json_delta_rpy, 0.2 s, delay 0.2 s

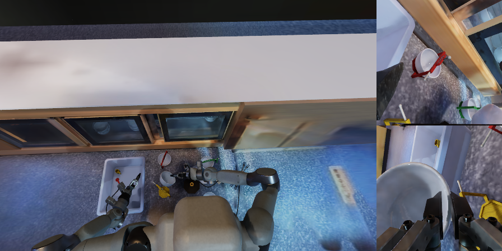R 366 137 219, 11 90 -43, 29 -44 -85, 10. L 359 369 270, 87 -28 -39, 18 -57 80, 100. Camera 37 43 1508, 50 -3 -87, -5 -100 1

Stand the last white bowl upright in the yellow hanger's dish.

{"right": {"position": {"x": 5.7, "y": -8.2, "z": -25.8}, "rotation": {"roll": -7.8, "pitch": -7.6, "yaw": 3.3}, "grip": 0.00}, "left": {"position": {"x": 16.7, "y": 34.2, "z": -26.9}, "rotation": {"roll": 4.0, "pitch": 8.2, "yaw": 3.2}, "grip": 0.99}}
